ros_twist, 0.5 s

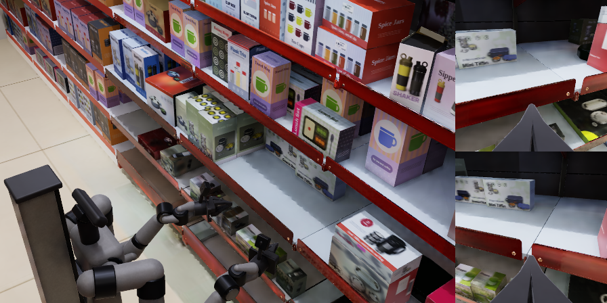R 565 -278 -212, 95 31 -1, 31 -95 0, 0. L 564 -6 -213, 92 -40 0, -40 -92 0, 0. Base. Camera -329 -1246 1072, 48 67 -56, 81 -58 0

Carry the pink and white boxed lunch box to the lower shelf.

right_twist: {linear: {x: 0.000, y: -0.002, z: 0.070}, angular: {x: 0.00, y: 0.00, z: -0.01}}
right_gripper: {position: 0.000}
left_twist: {linear: {x: 0.000, y: 0.000, z: 0.070}, angular: {x: 0.00, y: 0.00, z: 0.00}}
left_gripper: {position: 0.000}
cmd_vel: {linear: {x: 0.000, y: 0.000}, angular: {z: 0.000}}
